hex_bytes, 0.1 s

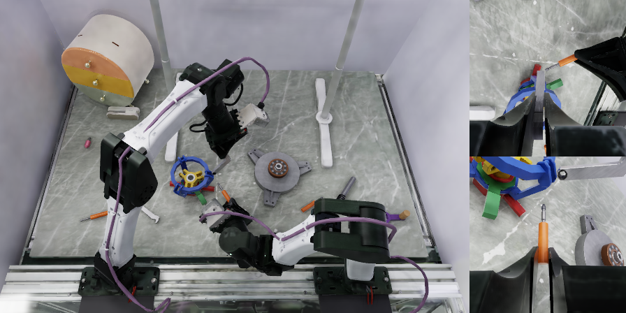R 16 886 372, -37 22 90, 69 -58 43, 11. L -1 776 470, 39 91 -13, 19 -22 -96, 9. Camera 954, 3 86 51, 100 -4 0

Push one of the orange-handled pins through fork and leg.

800800800800800800FFF7F2803809800800800FFF
